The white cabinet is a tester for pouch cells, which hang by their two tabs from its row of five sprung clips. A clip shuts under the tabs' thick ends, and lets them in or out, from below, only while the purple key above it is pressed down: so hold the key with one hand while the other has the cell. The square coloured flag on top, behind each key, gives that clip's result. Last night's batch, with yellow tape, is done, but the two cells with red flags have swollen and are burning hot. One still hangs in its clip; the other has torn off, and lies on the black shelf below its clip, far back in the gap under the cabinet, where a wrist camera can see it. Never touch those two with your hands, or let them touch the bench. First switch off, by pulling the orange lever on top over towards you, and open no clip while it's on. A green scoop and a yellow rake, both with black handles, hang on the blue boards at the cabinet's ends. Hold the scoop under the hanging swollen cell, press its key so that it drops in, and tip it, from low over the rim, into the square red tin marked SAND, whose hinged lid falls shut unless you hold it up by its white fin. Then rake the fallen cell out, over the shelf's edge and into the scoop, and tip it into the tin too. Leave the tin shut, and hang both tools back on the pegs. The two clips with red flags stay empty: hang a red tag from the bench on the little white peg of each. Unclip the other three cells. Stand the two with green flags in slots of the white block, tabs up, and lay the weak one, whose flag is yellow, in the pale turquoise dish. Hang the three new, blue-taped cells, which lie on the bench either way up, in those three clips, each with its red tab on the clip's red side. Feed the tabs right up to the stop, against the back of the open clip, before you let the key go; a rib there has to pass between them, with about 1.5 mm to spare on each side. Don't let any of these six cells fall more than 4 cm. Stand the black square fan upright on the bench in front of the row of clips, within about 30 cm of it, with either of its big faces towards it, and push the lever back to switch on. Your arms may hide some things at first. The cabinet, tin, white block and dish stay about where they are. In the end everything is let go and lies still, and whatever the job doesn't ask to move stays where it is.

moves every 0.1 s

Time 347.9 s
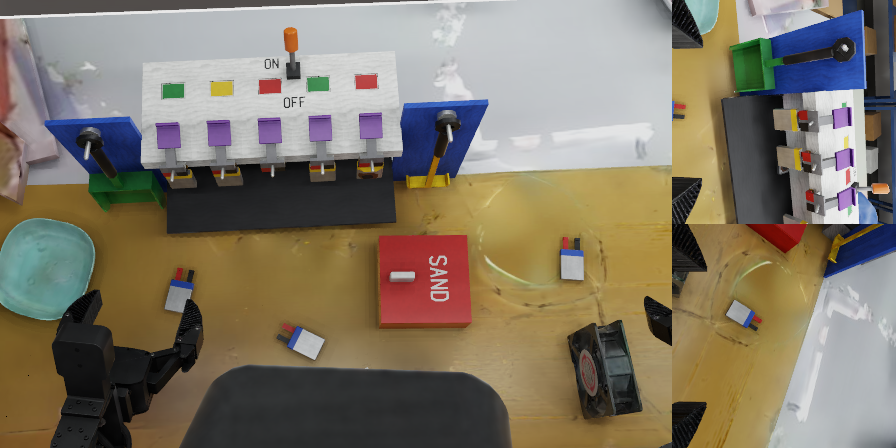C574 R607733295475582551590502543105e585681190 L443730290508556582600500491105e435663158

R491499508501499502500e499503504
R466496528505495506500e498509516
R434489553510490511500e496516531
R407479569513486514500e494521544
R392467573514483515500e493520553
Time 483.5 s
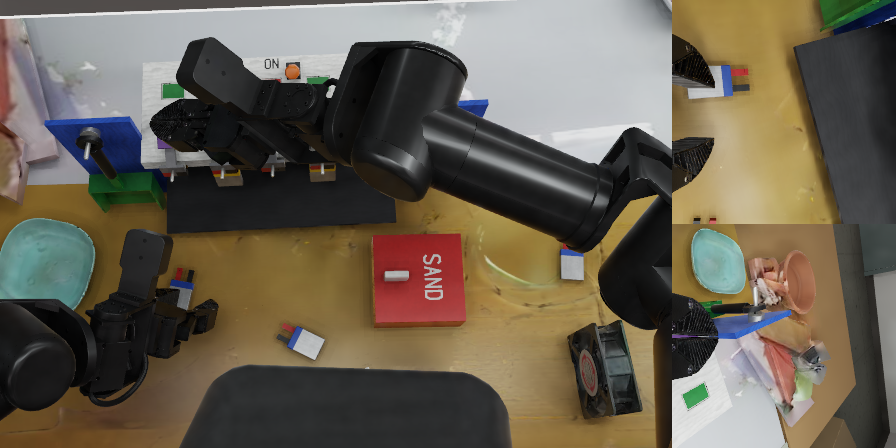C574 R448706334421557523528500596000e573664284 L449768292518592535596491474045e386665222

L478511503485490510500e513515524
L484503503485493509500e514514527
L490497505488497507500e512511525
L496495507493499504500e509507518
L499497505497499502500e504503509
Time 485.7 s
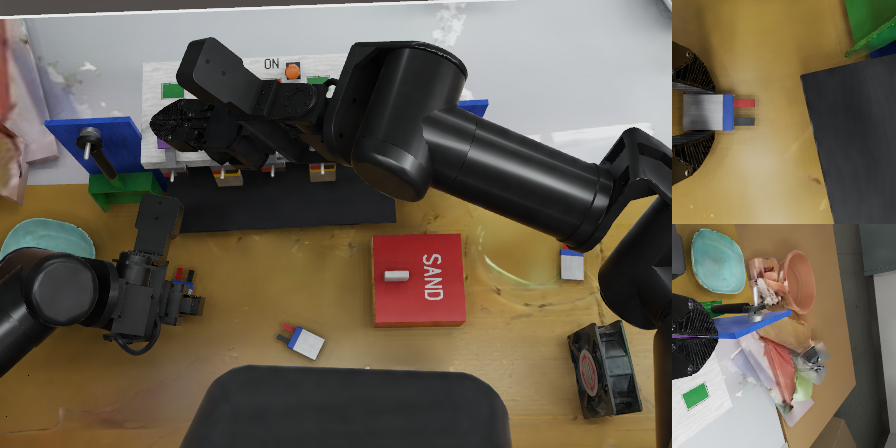C574 R448706334421557523528500596000e573664284 L443775294502599516598500482035e394672234

L500500500500500500464
L500500499500500500468
L500501499500500500468
L500500500500500500468
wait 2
L500491499
L500482499
L500477501
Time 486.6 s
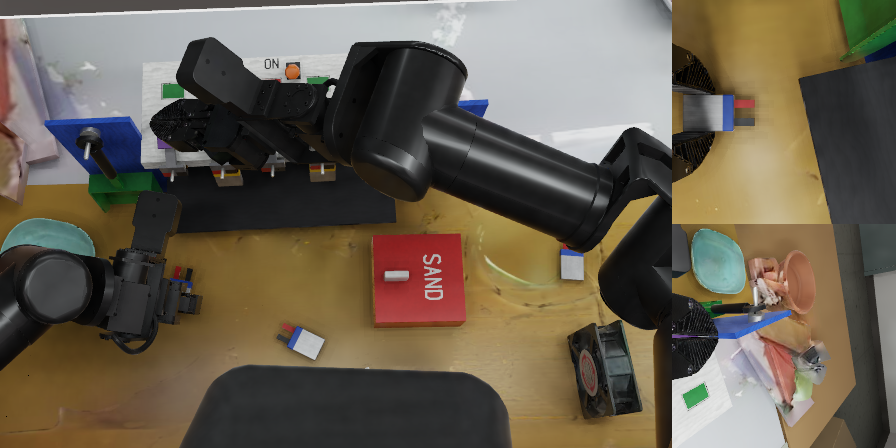C574 R448706334421557523528500596000e573664284 L443771294502599515598500483033e393671234

L500477501
L500486501
L499495501
hold
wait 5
L500502500501500501490e500501499
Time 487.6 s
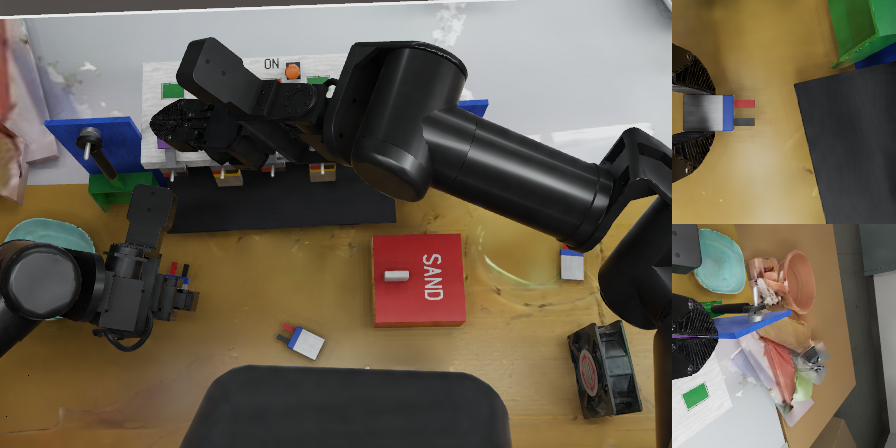C574 R448706334421557523528500596000e573664284 L443766294502599516598501482033e392669233

L498505502504499503490e502503495
L496510504507497506490e504506490
L496511504511496508490e506509486
L498509505514495510490e508511482
L502504503517494510490e509512478
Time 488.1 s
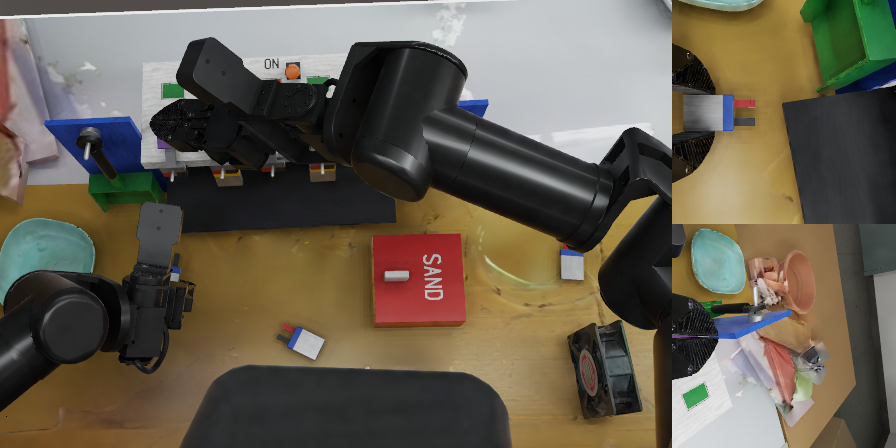C574 R448706334421557523528500596000e573664284 L439769299487592536598517492033e394673227

L508497502519494508490e510512475
L512488499520493506490e510510472
L515479497521492504490e511509472
L518473494521492501490e511507471
L518469490519493499490e510505472
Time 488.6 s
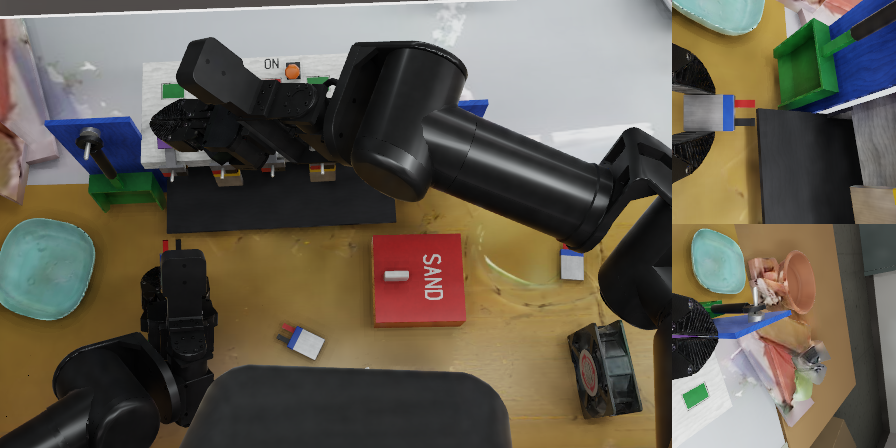C574 R448706334421557523528500596000e573664284 L444758300473570566596524514033e398677214

L517468488517493498490e509503475
L514470488515493497490e508502479
L512477489511495497490e506501484
L507487491506497498490e504500490
L504495495e502500496
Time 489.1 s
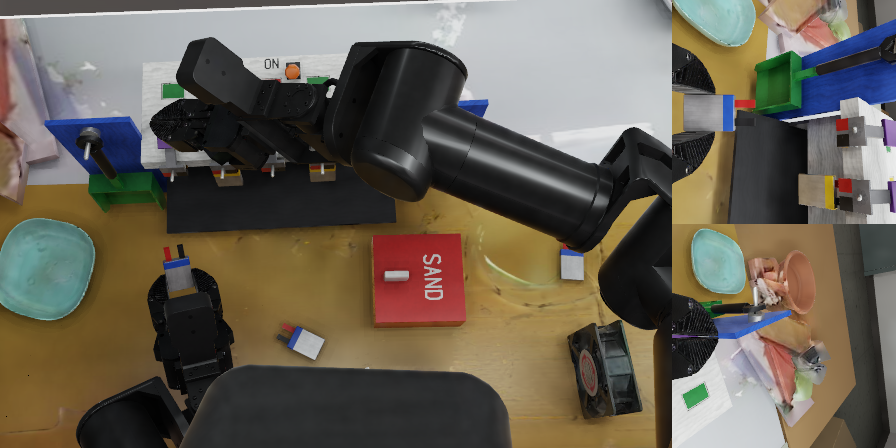C574 R448706334421557523528500596000e573664284 L449746296469557576595516526033e401678206

L501499498
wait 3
L500501501e501501501
L497503505502499500490e502502502
L493507511504498500490e505505503
L489510516507497500490e508507505
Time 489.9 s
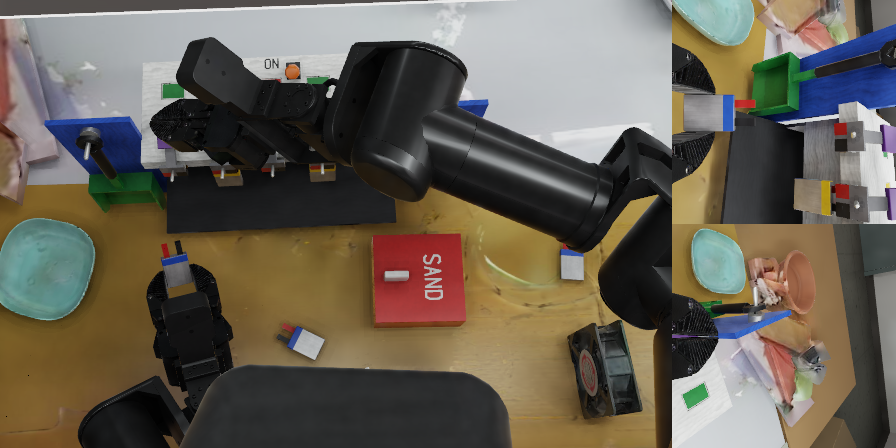C574 R448706334421557523528500596000e573664284 L448748299468554578595514529033e402679207

L486511520509496501490e510509507
L485511522510497501490e512510509
L485510524512498501490e513510510
L484507524514498502490e515511511
L487505524514500503490e517512513
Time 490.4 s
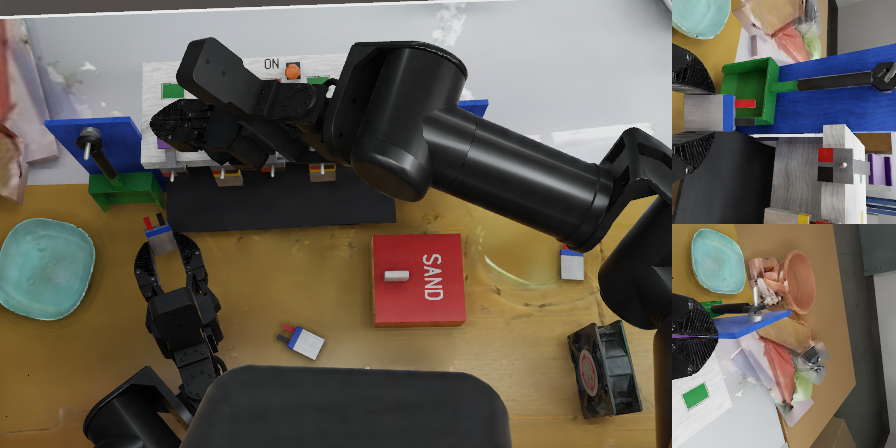C574 R448706334421557523528500596000e573664284 L441751311465536587593507535033e409684211

L491502523515502503490e517511514
L494499522515504503490e517511515
L498496519515506503490e518510515
L502493516515507503490e518509515
L507492512514509504490e518508516
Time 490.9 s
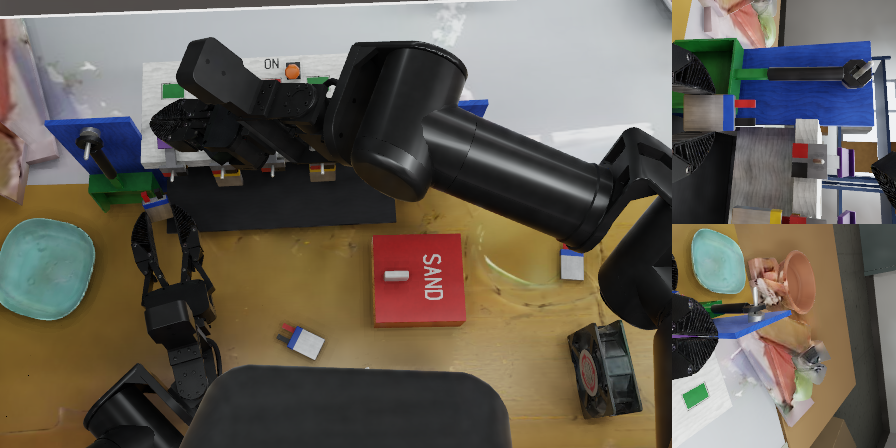C574 R448706334421557523528500596000e573664284 L441748321473509596596500527033e418689217

L511492509512510504490e516507515
L512492507510510503490e515506514
L513491504509509502490e514505513
L513492502508509502490e513504512
L512494501506508502490e511503510
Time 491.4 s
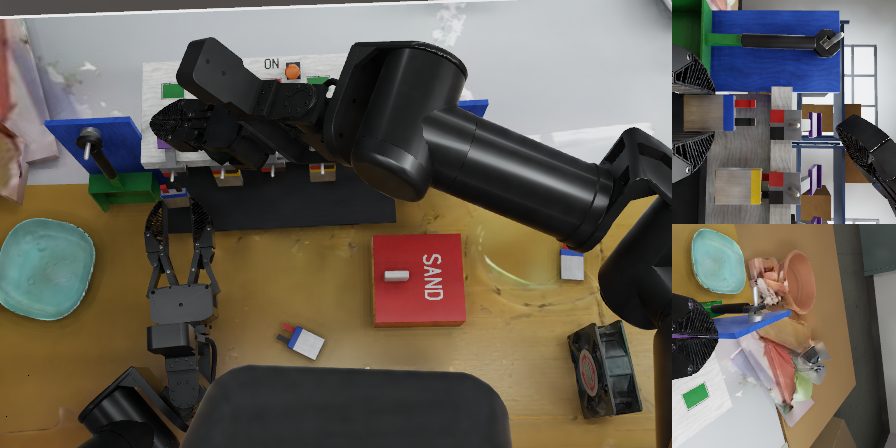C574 R448706334421557523528500596000e573664284 L448743322490491599599500510033e425691223

L508496500504505502490e508502507
L505497500503503501490e505501505
L503499500e502500503
hold
hold
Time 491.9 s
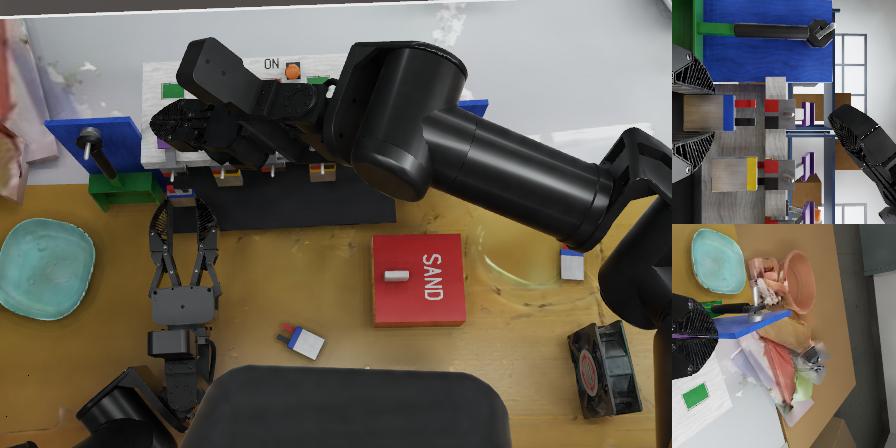C574 R448706334421557523528500596000e573664284 L449742322494487599600501506033e427692225

hold
hold
R500505500 L500500502
R499510500 L500499503
R499515499 L500499504
R499515498 L500499504
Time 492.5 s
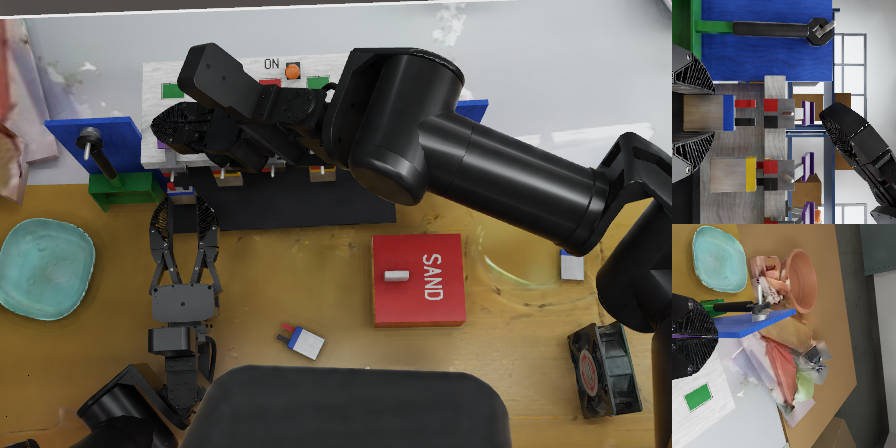C574 R447710334421557523529500596000e572665283 L450742323494487599600501506033e427692226

R500513500 L500499505
R500512502 L500499505501500500490
R500512503 L500499505
R500513504 L500500504
R502511502 L499500503
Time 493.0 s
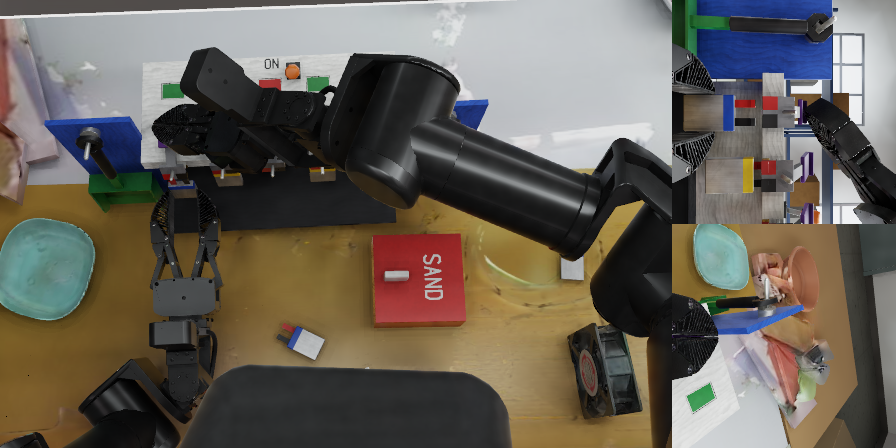C574 R447713335421556523528500596000e571666283 L450741325494486599600501506033e429692227

R502511501 L499500502
R502512501 L499500503
R503513501 L499499503
R503511500e501498502 L499499502
R503510499e501497502 Le503500504
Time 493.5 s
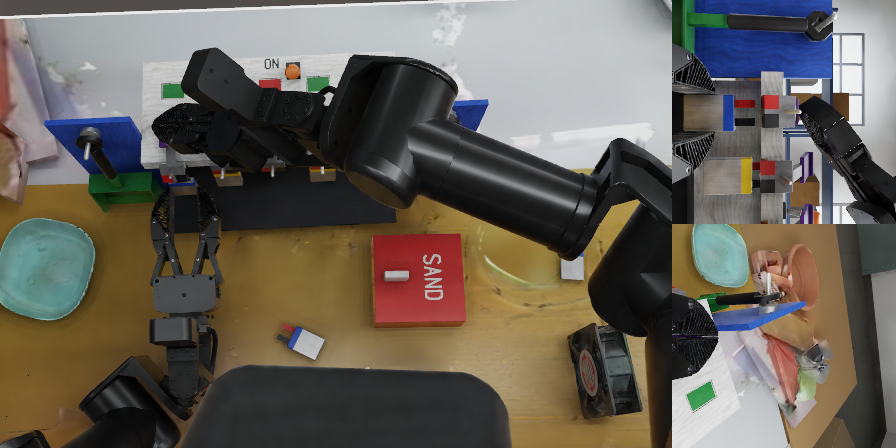C574 R446715336420556524528500596000e571666283 L450741326494486599600501506033e428692227

R504509498 L499498501e498499502
R504508498 L500495501e495499500
R504508498 L500495500
R504508498 L500496499
R504508498 L499496499
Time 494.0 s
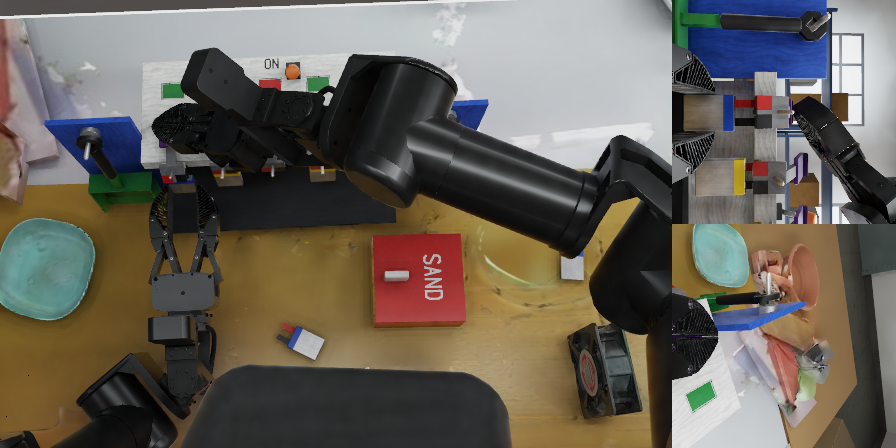C574 R446715336421556524528500596000e571665283 L450739326494486599600501506033e425691227

R504508498 L499496500
R504508498 L500497500
R503507498 L500497500
R503507498 L500497499
R503507498 L500497499
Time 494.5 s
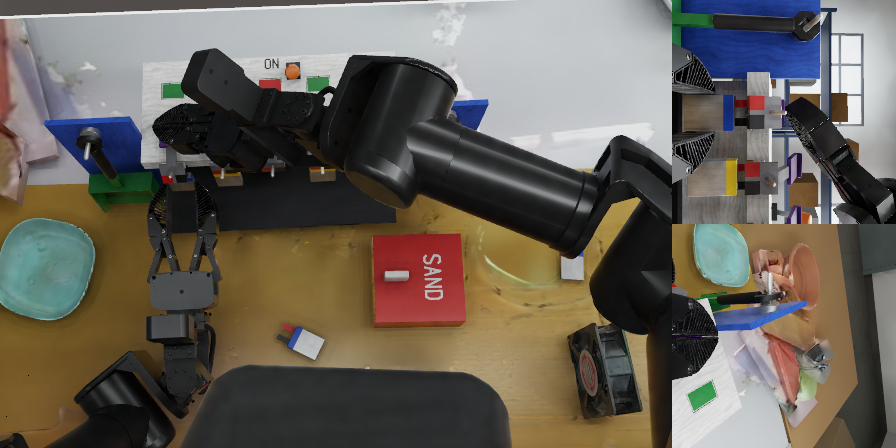C574 R446715336421556524528500596000e571665283 L450738326494486599600501506033e423691226

R503507498 L500497499
R503507498 L499497500
R503507498 L499497501
R503507498e502496503 L499497501
R503507498e502496503 L499498502
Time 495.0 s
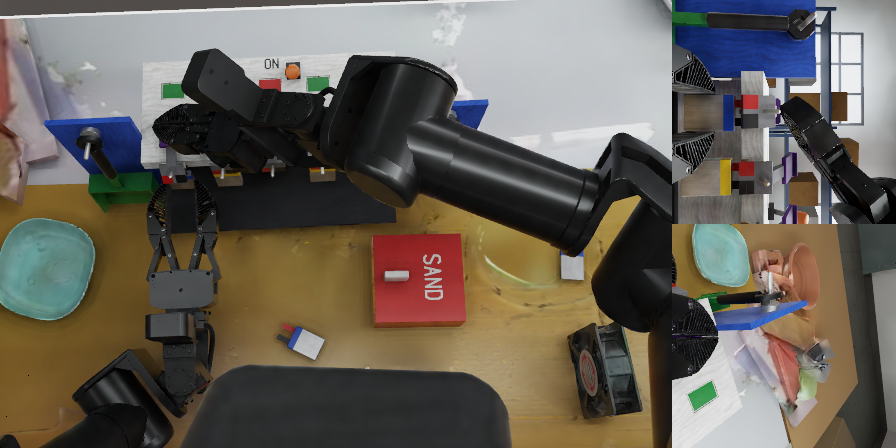C574 R446715336421556524529500596000e571665284 L450736327494486599600501506033e421690225

R503506498 L499498503
R503506498 L499498503
R503506498 L500498503
R503507498 L500498502
R503507498 L500498501
R503507498 L500498501
R503507498 L500498501
R503506498 L500498501
R503506498 L500498501
R503507498
R503507498
R503507498
R503506498
R503506498
R503507498
R503503497
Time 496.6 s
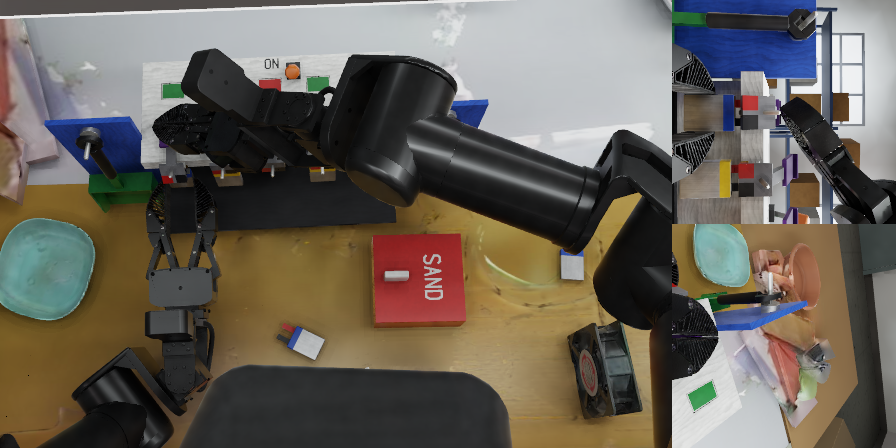C574 R446715336421556524529500596000e571664284 L450736327494487599600501506033e420690226

R503500495
R503497494
R503496494
R502493495
R502490497
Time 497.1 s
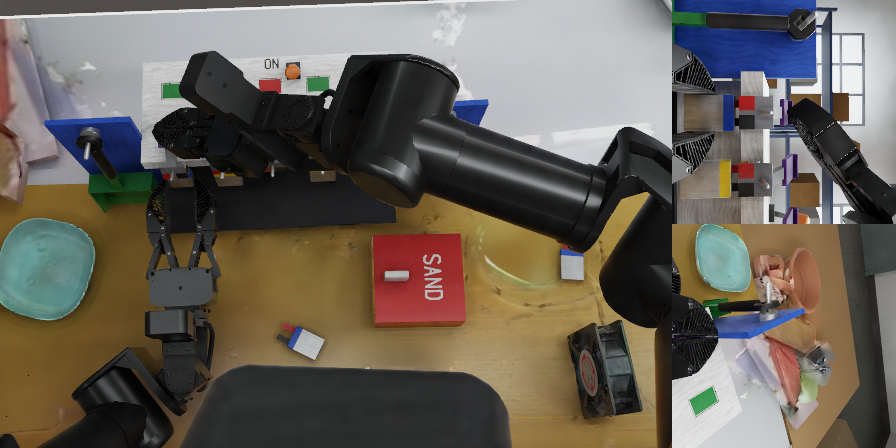C574 R447713334421557523528500596000e573663285 L450736327494487599600501506033e420690226

R501486499 L500500501
R501484501 L500501501
R498479503 L500502500
R497483503 L500502500
R498490503 L500502500
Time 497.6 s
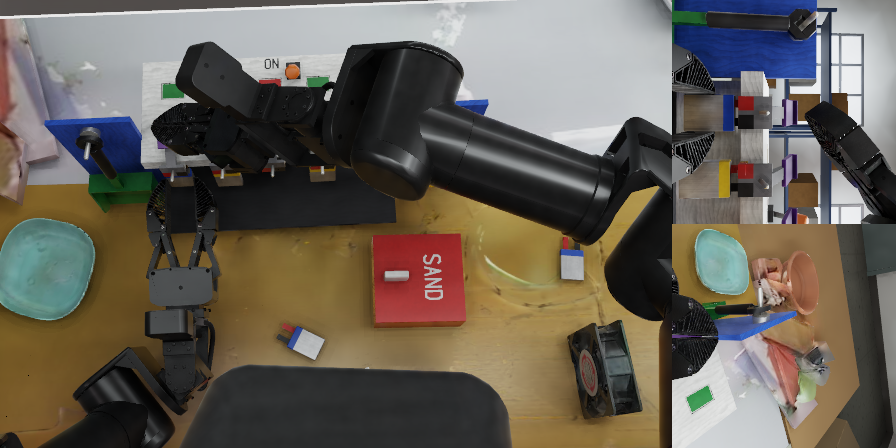C574 R448708333422558523528500596000e573661286 L450736327494486599600500506033e421690226

R498494502 L500502500
R498494502 L500502500500500500514
R498494502 L500502500500500500513
R498494502 L500502499500500501511
R498494502 L499509496
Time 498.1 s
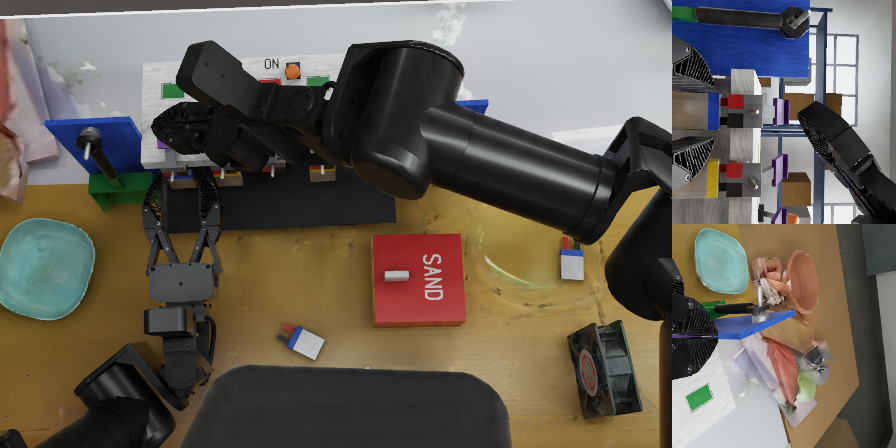C574 R448708333422558523529500596000e573661286 L450734328494484598600499506044e422690227

R498495501 L498510496
R498497500 L499510496
R499498500 L499509496
L499510491
L500511487
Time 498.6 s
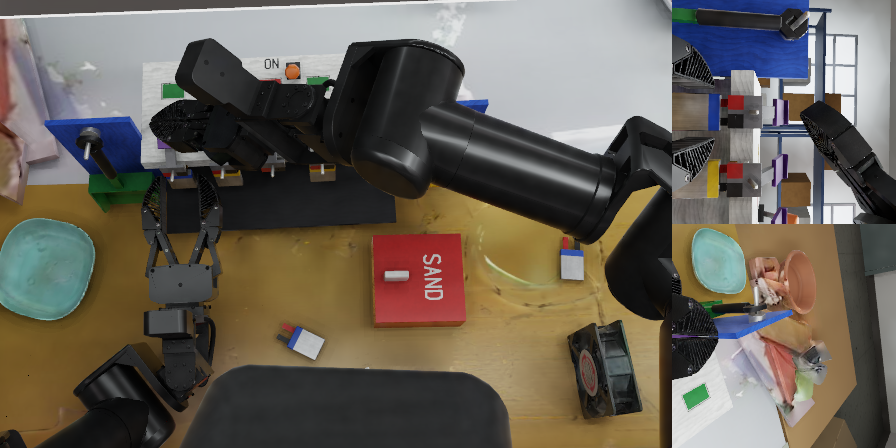C574 R448707334422558523528500596000e573661286 L450734328494483598600499506044e422690226

L500512488
L500511488
L500510487
L500511486
L499508489
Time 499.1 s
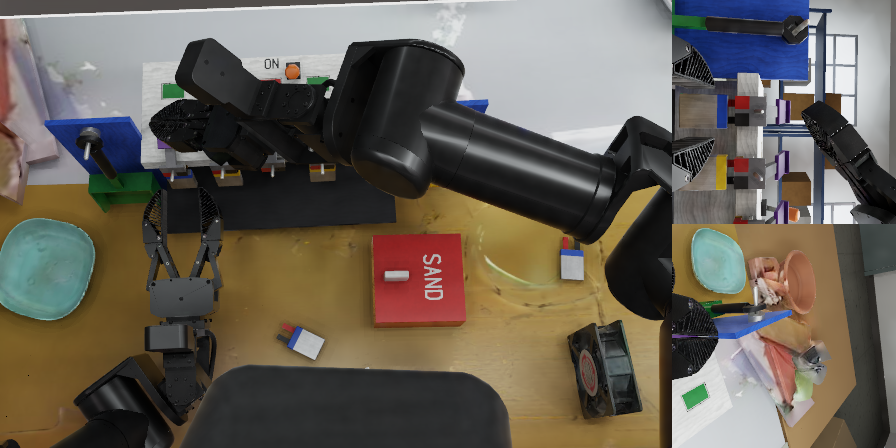C574 R447707334421557523528500596000e573661286 L450735324494484598600499506044e421690224

Re501495503 L499506490
Re501495503 L499505491
R501502501 L500506491
R501503501 L500507492
R501502501 L500506493
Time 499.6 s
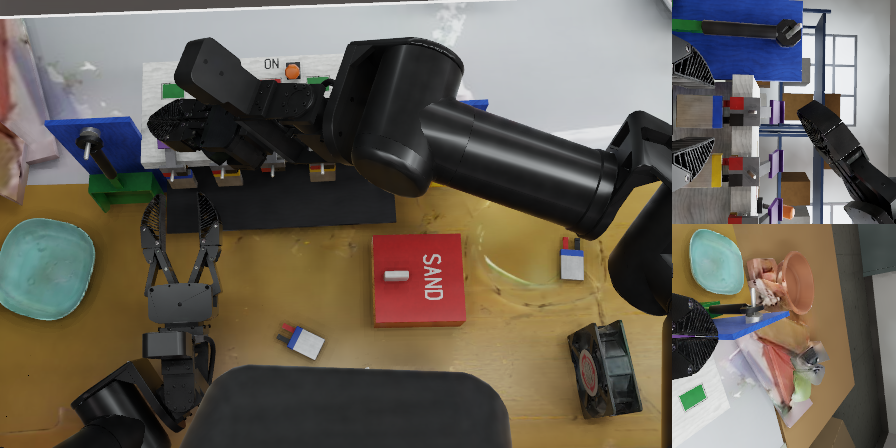C574 R447706333421557523528500596000e574660287 L450733322494484598600499506044e419689222

R501502500 L499506494
R501502500 L499505494
R501502500 L499506494
R501502500 L500506494
R501502500 L499506494
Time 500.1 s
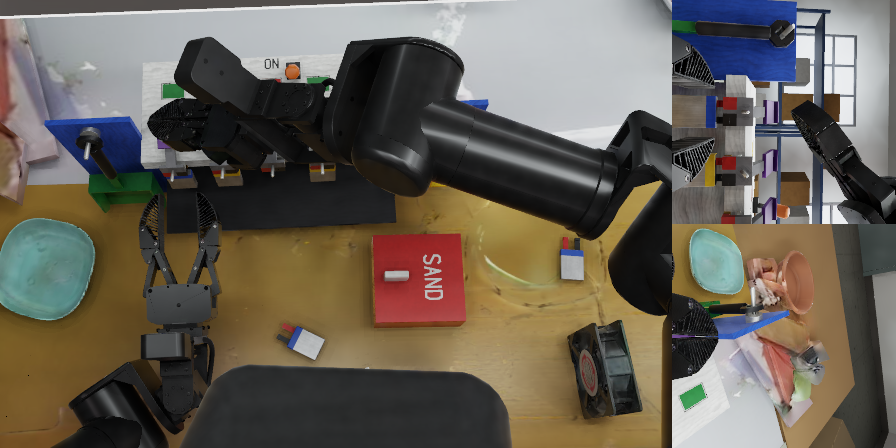C574 R447706334421557523528500596000e574660287 L450731321494484598600499506044e416688221

R501502500 L499506494
R501502500 L499506494
L500506494
L500505494
L499506494
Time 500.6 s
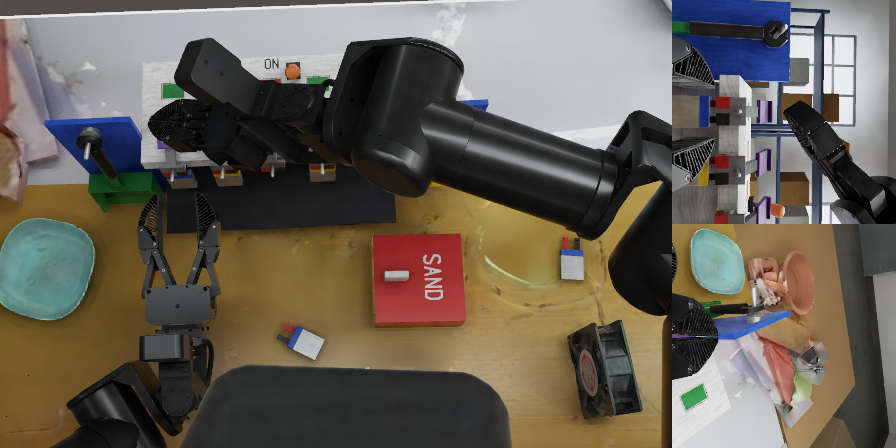C574 R447706333421557523528500596000e574660287 L450729321494484598600499506044e414688220

L499507494
L499509495
L499510495
L499510495
L499510495
L499510496
L499510496
L499510495
L499510495
L499510496
L499510496
L499510495
L499510495
R505500500 L505513495495500501500
R510501501 L510515495493500501500
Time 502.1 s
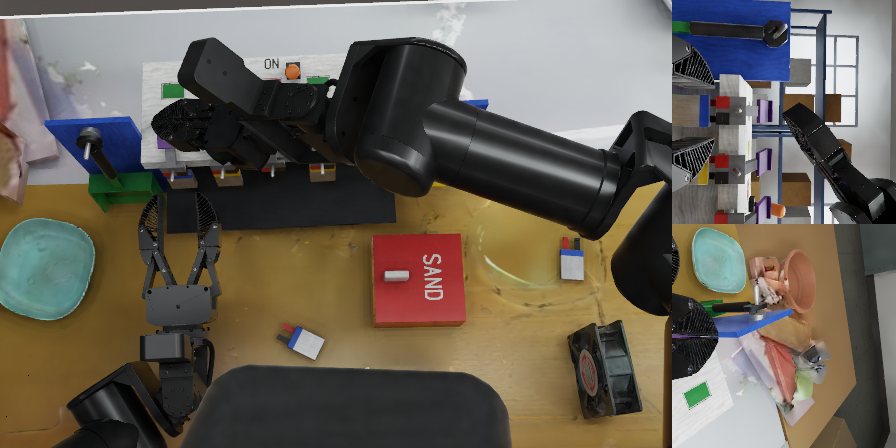C574 R449707334422558523529500596000e575660286 L451730320494486599600499506044e414687220

R507500500 L509513494494500501500
R506499499 L509513494494500501500
R508498499 L510516494492500501500
R512499501 L514514495491500500500
R512498501 L515512496491500500500
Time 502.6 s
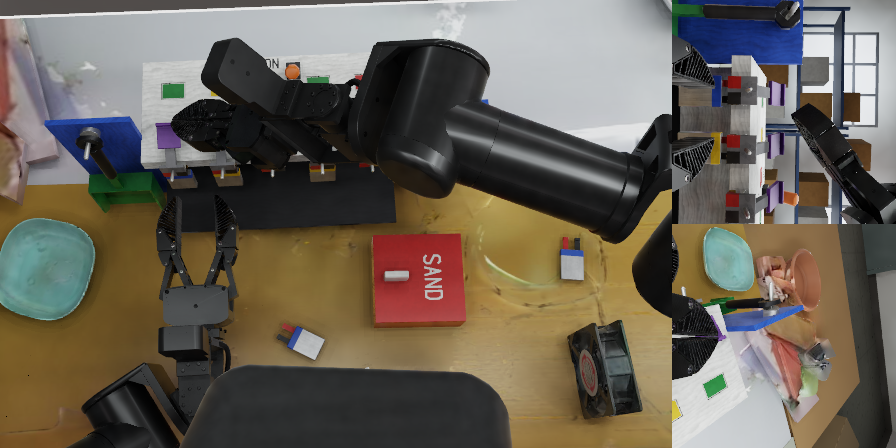C574 R454708334422558523529500596000e579660285 L457732320493494600600499507044e413687219

R511497500 L516510497492501501500
R511497500 L515511498492501501500
R506497500 L509510497494500501500
R506498500 L509509497494500501500
R508497500 L511510498492500501500
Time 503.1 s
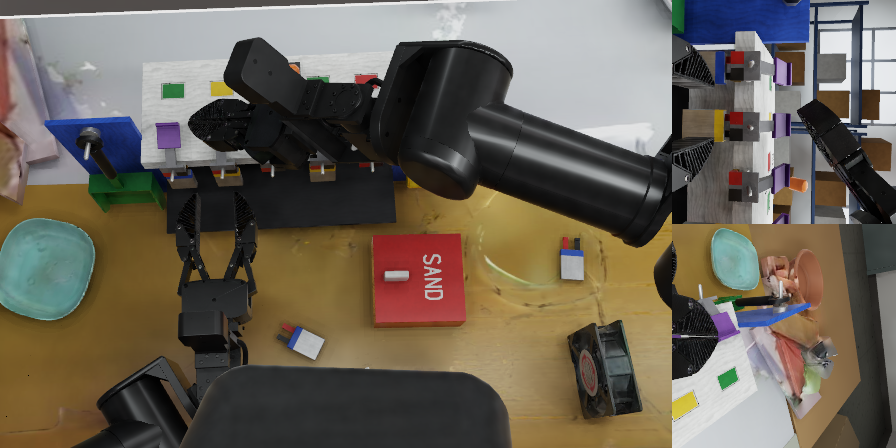C574 R459708334422558523529500596000e584659284 L463732321494503600600499506044e412686219

R512498501 L511509501493500501500
R511498501 L508508503495500501500
R506498500 L504510506496500501500
R501497500 L501510509497501501500
R498496499 L499510508497500501500
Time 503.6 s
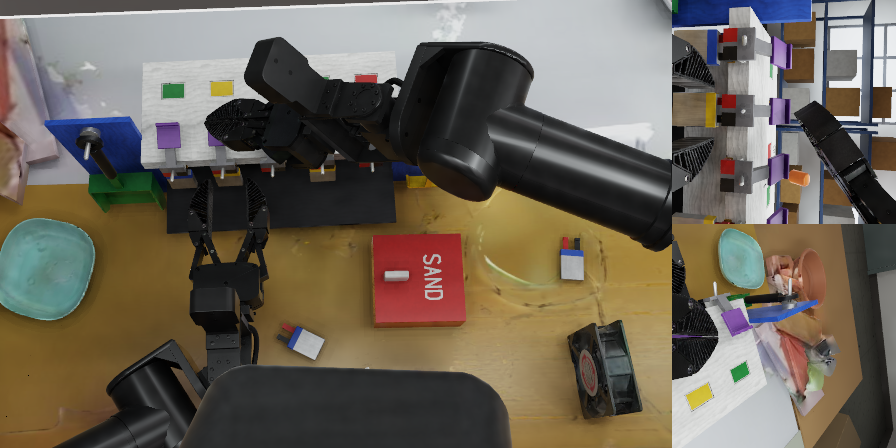C574 R463708335422558523529500596000e587658283 L466732326494506600600498506044e412687221

R498497499 L497511507497500502500
R498497500 L499512505497500502500
R498497500 L497513505497500502500
R498497500 L499512501497500502500
R498497500 L499511498
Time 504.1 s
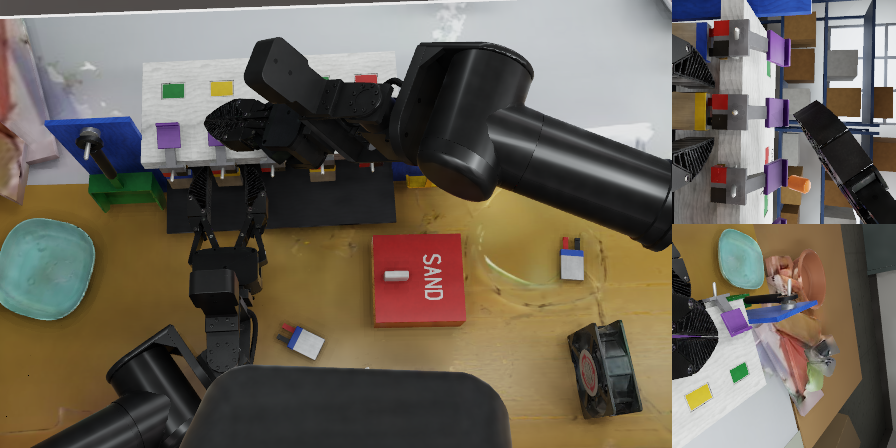C574 R463708334422558523529500596000e587658283 L465732330494507600600499506044e413687223

R498503500 L500511495498500501460
R499509500 L499511495498500501460
R500514499 L499512495497500502465
R499515499 L500512495497500502468
R498513501 L500512495497500502468
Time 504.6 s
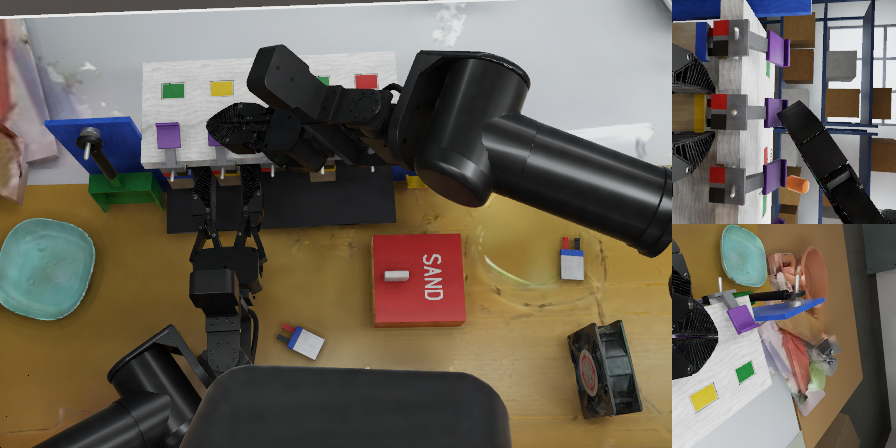C574 R463712335421557524529500596000e587660282 L465732331494506600600498506033e414687223

R498512503 L499512495497500502468
R501515503 L499511492497500502490
R501516502 L500511489497500502490
R501512500 L500511489497500502490
R502509499 L501511492497501502490
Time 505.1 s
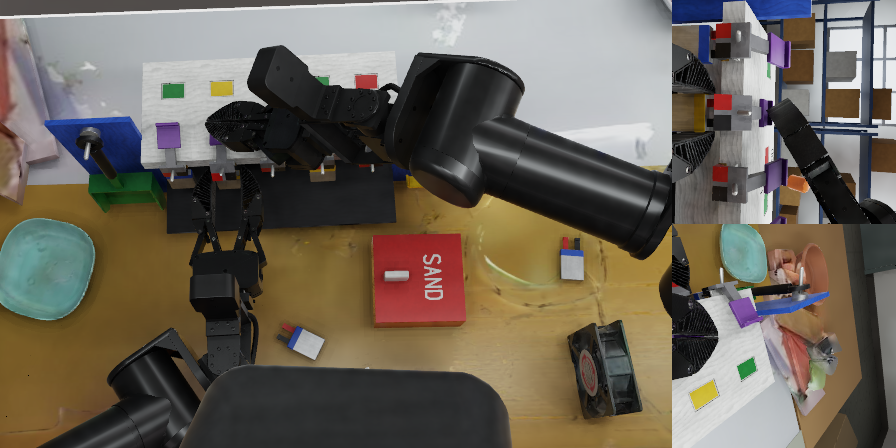C574 R462715337421556524529500596000e585661282 L465732329494506600600499507033e413687222

R502507498 L500513494497501502490
R502507497 L501516494497500501490
R502507497 L500520494497500501490
R502507497 L500523494497500502490
R502507497 L499522491497500502490
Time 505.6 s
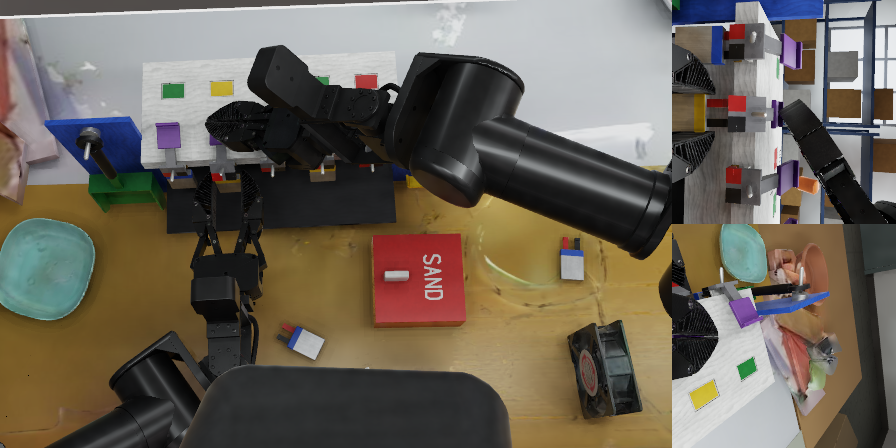C574 R462715337421556524529500596000e585661282 L465735329493506600600498507033e415688222

R502507497 L501518489497501502490
R502506497 L502515485497501502490
R502506497 L502514482497500502490
R502502496 L501512480497500502490
R502499494 L502509479497500501490
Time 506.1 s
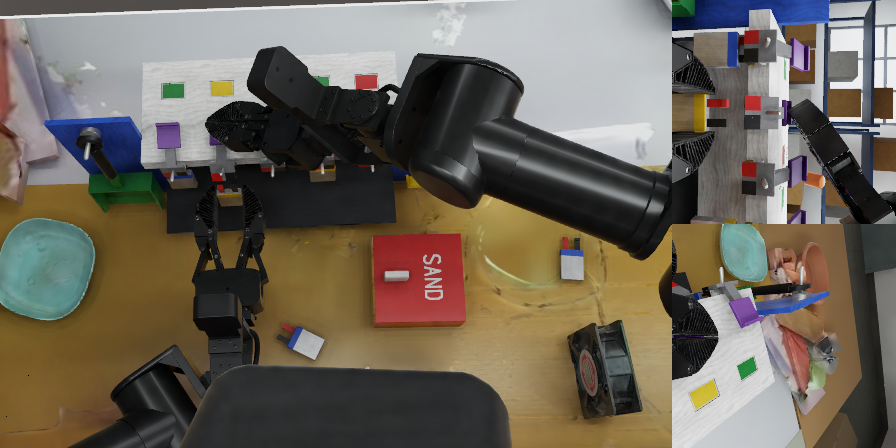C574 R462715337421556524529499596000e585661282 L465737324494506600600499507033e415688220

R503496493 L502505481497500501490
R502496494 L502501483497501501490
R502498496 L501503487497501502490
R502496497 L501502488497500502490
R502494498 L501499488497500501490
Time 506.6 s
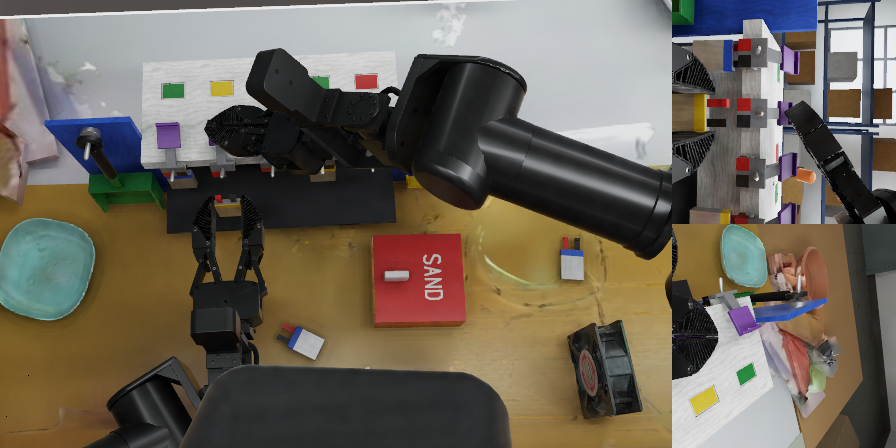C574 R462713335421557523528500596000e586660282 L466733320494507600600499507033e412686218

R501492498 L501496488
R501494500 L501501490498500502490
R501494501 L501507493498501502490
R500493502 L501511494497501502490
R500491502 L500511494497500502490
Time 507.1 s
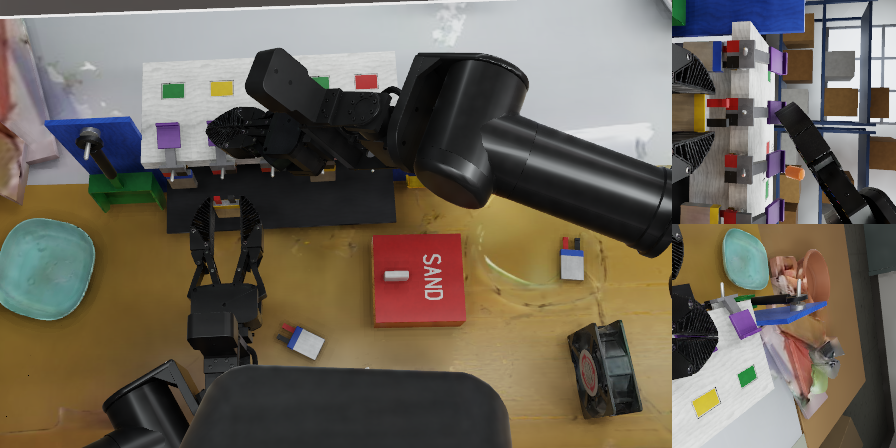C574 R463712334422558523528501596000e587660282 L466730319494506600600499506033e410685217

R499490503 L500511494497500501490
R498489503 L500510494497500501490
R498489502 L501511494497500502490
R498489502 L501511494497500502490
R498489503 L500510494497500501490
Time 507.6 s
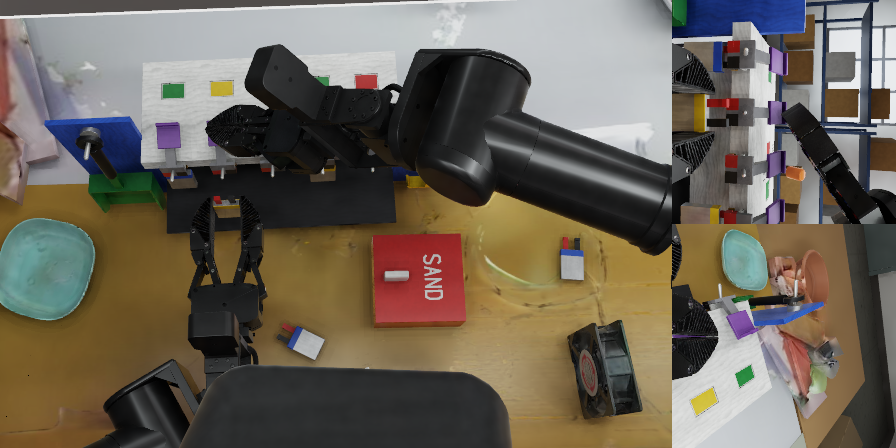C574 R463710334422558523528501596000e587659282 L466730319494506600600499507033e410685217

R498489503 L500510494497500501490
R498488502 L500510494497500502490
R498488502 L500511494497501502490
R498490503 L500511494497501502490
R498492503 L500510494
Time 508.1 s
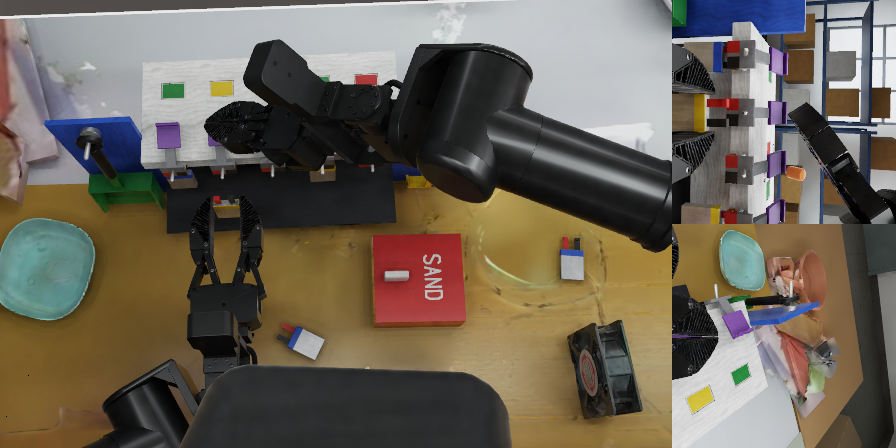C574 R463709334422558523528501596000e587658283 L466730319494507600600499506033e409685217

R498493502 L500510494
R498493502 L500511494
R498493502 L500511494
R498493502 L500511494
R498493502 L500511494
R499495502 L500511494
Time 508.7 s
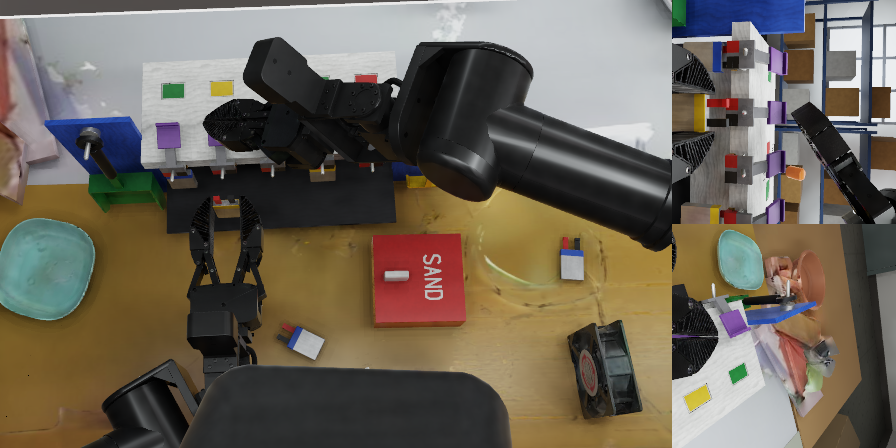C574 R463707334422558523528500596000e587658283 L466730319494507600600499506033e409685217

R499497501 L500511494
R500498500 L500508496
L500505498
L500503499
L500502499
L500502499
L500502499
L500502499
L500502499
L500502499
hold
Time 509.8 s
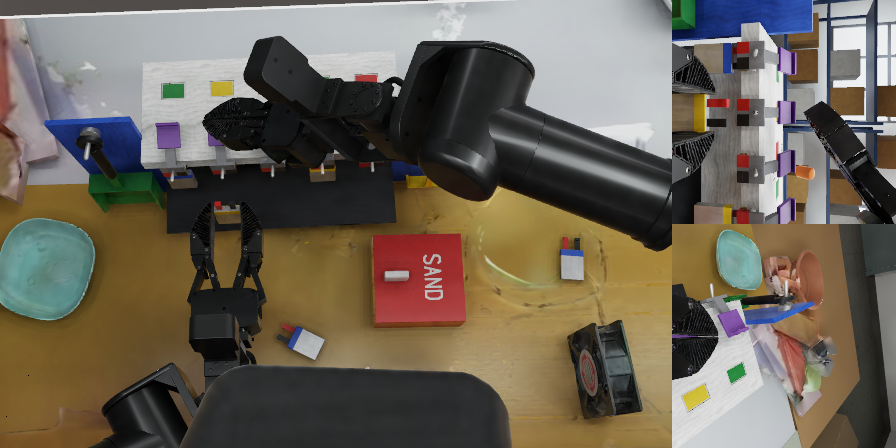C574 R463707334421557523528500596000e587658283 L466732317494509599600500506033e408684217

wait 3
L499502501499502501490e497498500
L495506503497507505490e486492500
L488510504494513509490e472482500
L483514503490518512490e462473500
L481515499488521514490e458466501
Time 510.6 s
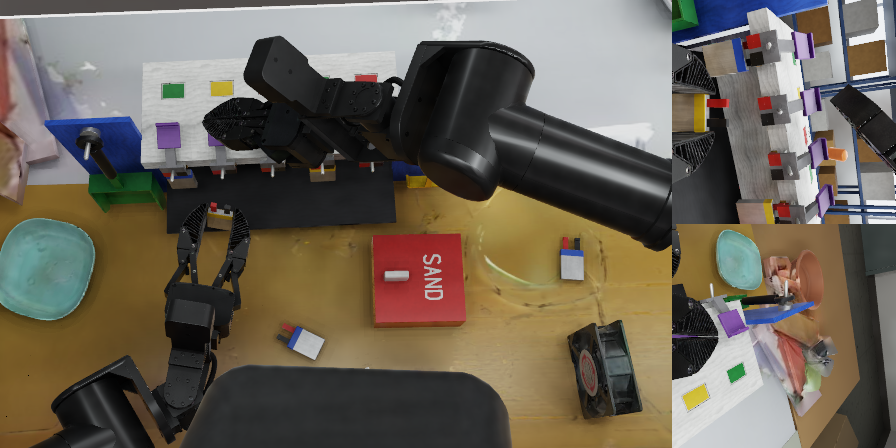C574 R463707334421557523528500596000e587658283 L462739318514522597597514483033e398677217

L480515493486521513490e460462501
L481514488486519511490e465463502
L485509487488515508490e474468502
L491505491492509505490e484479502
L497498498498503501490e494491501
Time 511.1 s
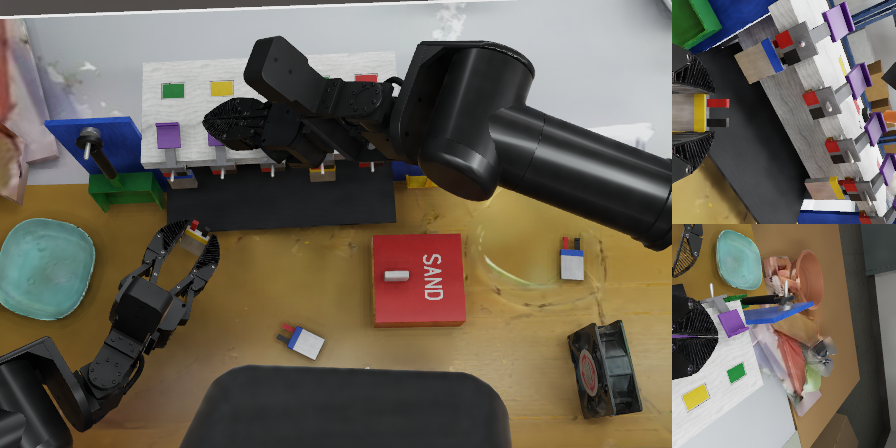C574 R463707334421557523528500596000e587658283 L454746312533543584586522455033e384662218

L500497501
L501498501
hold
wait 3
L499501502499502502490e498497502
L493507504495506505490e494492506
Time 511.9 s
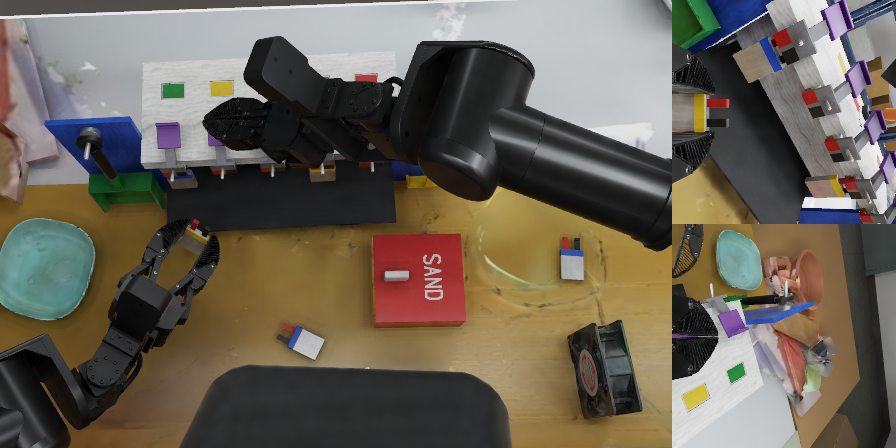C574 R463707334421557523528500596000e587658283 L454747312534546582585523452033e383661219

L483512507490510509490e490484511
L470514509487512513490e486478514
L460511507484513514490e485473515
L452507501481511514490e485470514
L448500497480508513490e487470511
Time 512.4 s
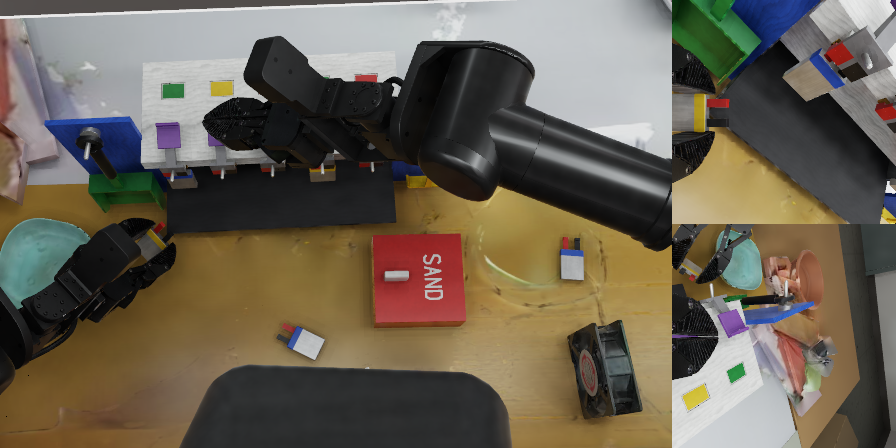C574 R463707334421557523528500596000e587658283 L437755312535575556567522429033e378650225

L452494493482505510490e489473508
L460490493486502507490e492477505
L475491495491501504490e495485502
L491495499497500501490e498494500
L499498501
